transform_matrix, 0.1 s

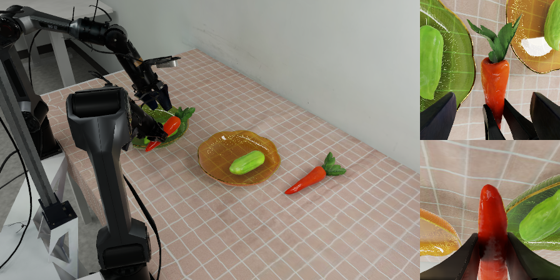R 264 11 99, 57 12 -81, -22 98 -1, 23. L 299 52 171, 28 -37 -89, 8 -91 40, 70. Camera -119 -715 723, 49 62 -62, 79 -62 0
right matrix: -0.790 -0.218 0.573 0.264 -0.184 0.976 0.119 0.011 -0.585 -0.011 -0.811 0.099; gripper: 0.023
left matrix: 0.958 0.080 0.275 0.299 0.182 -0.911 -0.370 0.052 0.221 0.405 -0.887 0.171; gripper: 0.070

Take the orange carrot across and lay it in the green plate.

right matrix: -0.787 -0.222 0.576 0.265 -0.179 0.975 0.132 0.015 -0.591 0.001 -0.807 0.100; gripper: 0.000
left matrix: 0.958 0.082 0.274 0.299 0.183 -0.913 -0.366 0.053 0.220 0.401 -0.889 0.170
